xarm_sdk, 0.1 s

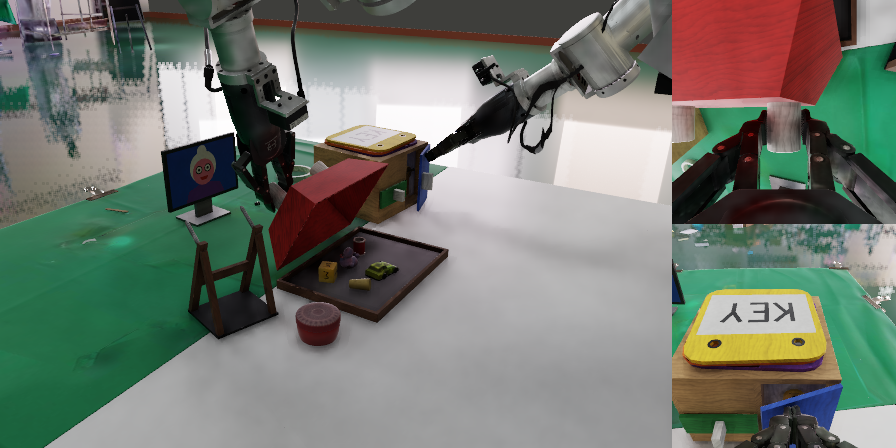R 396 -293 125, 78 -8 -62, -11 -99 0, 0. L 507 83 133, 7 -35 -94, 19 93 -33, 31. Camera -96 820 501, 50 -76 -40, -84 -55 0
right.set_servo_cartesian([396.4, -293.4, 124.8, -179.9, -51.9, -6.3])
right.set_gripper_position(0)
left.set_servo_cartesian([506.6, 82.7, 132.9, -160.7, 7.4, 170.9])
left.set_gripper_position(219)

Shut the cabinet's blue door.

right.set_servo_cartesian([413.1, -286.8, 126.5, -179.8, -52.3, -6.5])
left.set_servo_cartesian([506.7, 82.5, 132.8, -160.7, 7.5, 170.8])
left.set_gripper_position(0)
